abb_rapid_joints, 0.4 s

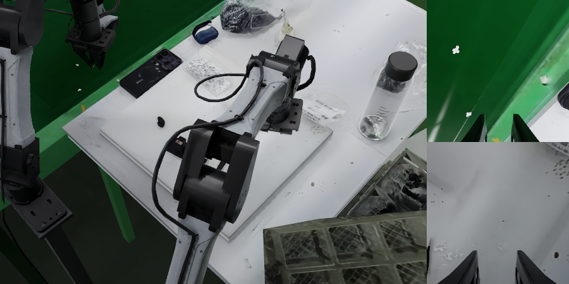R joints 21 126 110 -59 0 -12, 456 -50 89, 24 10 -97, 55 -83 5, 31. L joints 30 120 88 -64 0 0, 318 418 27, -8 -5 -100, 51 -86 1, 21. Camera -75 -420 960, 39 41 -82, 72 -69 0
T_ROB_R: MoveAbsJ [21.3,126.0,110.4,-59.3,0.1,-12.2], vmax, fine, tool0;
T_ROB_R: g_MoveTo 30.9;
T_ROB_L: MoveAbsJ [30.3,119.9,88.3,-63.7,0.4,0.4], vmax, fine, tool0;
T_ROB_L: g_MoveTo 21.1;

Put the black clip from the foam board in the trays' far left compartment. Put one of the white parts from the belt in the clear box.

T_ROB_R: MoveAbsJ [36.7,133.4,119.7,-70.1,0.0,-8.1], vmax, fine, tool0;
T_ROB_L: MoveAbsJ [34.9,125.3,90.0,-55.6,0.3,9.9], vmax, fine, tool0;
T_ROB_L: g_MoveTo 20.4;
